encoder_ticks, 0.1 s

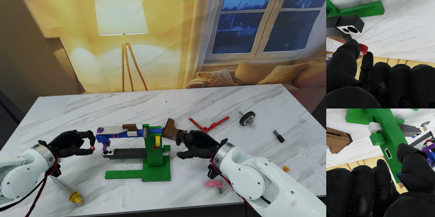R joints -93 -51 65 -114 -34 0 9, 411 -62 187, 3 90 -44, -100 1 -6, 27, tips 14 -126 203, 26 -148 199, -1 -111 118, 8 -116 107, 22 -114 97. L joints -11 -22 62 -100 -11 -1 38, 454 254 150, 7 -76 -64, 99 13 -4, 15, tips -7 145 194, 0 156 186, -10 125 107, -2 127 93, 8 125 80. Camera 77 -4 704, 72 -1 -70, -4 -100 -2
986,1472,2787,747,1663,2050,2155,27,14,-126,203,26,-148,199,-1,-111,118,8,-116,107,22,-114,97,1922,1793,2756,905,1925,2037,2478,15,-7,145,194,0,156,186,-10,125,107,-2,127,93,8,125,80

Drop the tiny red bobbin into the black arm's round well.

986,1472,2787,747,1663,2050,2155,28,15,-126,202,26,-147,198,-1,-111,118,8,-116,107,22,-114,97,1950,1751,2742,923,1912,2033,2487,0,-7,145,194,0,156,186,-10,125,107,-2,127,93,8,125,80
